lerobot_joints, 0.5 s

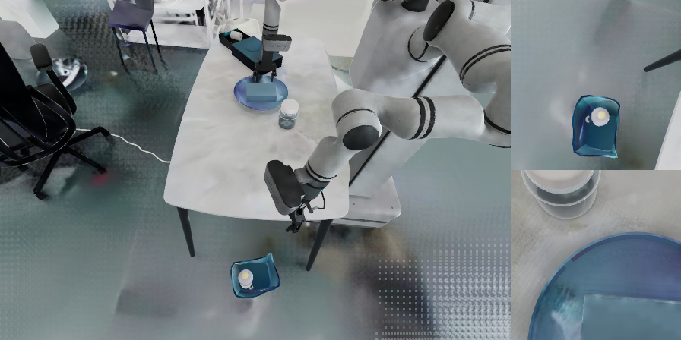R joints 79 82 -154 -64 -83 -67 123, 397 -128 101, 6 5 -100, 97 24 7, 63. L joints -6 -45 103 82 93 70 -204, 286 524 152, 19 9 -98, 43 -90 0, 64. Camera 352 754 700, 4 -55 -83, -99 -11 2
{"right_j1.pos": 78.7, "right_j2.pos": 81.5, "right_j3.pos": -153.8, "right_j4.pos": -63.6, "right_j5.pos": -82.9, "right_j6.pos": -67.1, "right_j7.pos": 123.2, "right_grip.pos": 99, "left_j1.pos": -6.4, "left_j2.pos": -44.7, "left_j3.pos": 103.4, "left_j4.pos": 82.3, "left_j5.pos": 92.7, "left_j6.pos": 70.1, "left_j7.pos": -204.0, "left_grip.pos": 99}

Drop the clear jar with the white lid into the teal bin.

{"right_j1.pos": 70.7, "right_j2.pos": 76.1, "right_j3.pos": -155.5, "right_j4.pos": -60.7, "right_j5.pos": -83.0, "right_j6.pos": -63.6, "right_j7.pos": 118.3, "right_grip.pos": 100, "left_j1.pos": -6.4, "left_j2.pos": -44.7, "left_j3.pos": 103.4, "left_j4.pos": 82.3, "left_j5.pos": 92.7, "left_j6.pos": 70.1, "left_j7.pos": -204.0, "left_grip.pos": 100}
